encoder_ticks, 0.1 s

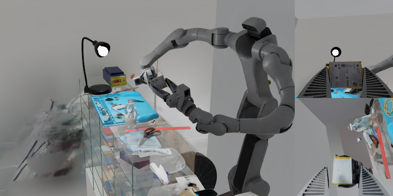R joints 19 -71 -123 -80 146 -63 57, 499 -132 169, 29 95 13, -20 19 -96, 79. L joints 55 50 37 -105 -67 -11 -42, 495 -52 191, 27 -92 30, -96 -23 15, 87. Camera 1191 1560 768, -34 -87 -35, -93 36 0
2259,1235,653,1141,3709,1333,2691,79,2674,2617,2468,856,1291,1918,1566,87

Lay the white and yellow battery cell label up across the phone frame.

2315,1208,655,1168,3690,1310,2617,80,2636,2630,2474,847,1301,1975,1583,76
